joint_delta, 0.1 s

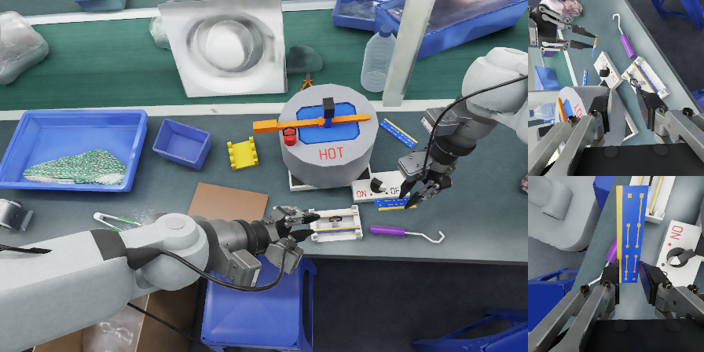R joints -122 -55 76 81 52 -2 -76, 457 -147 102, -24 27 -93, 90 41 -12, 25. L joints 86 39 -49 -137 -39 2 10, 375 44 171, 41 -61 -68, -65 32 -69, 28. Camera 141 34 850, 44 15 -89, 8 -99 -12

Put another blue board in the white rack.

R508500482500582450511475 L523572444512525516487499
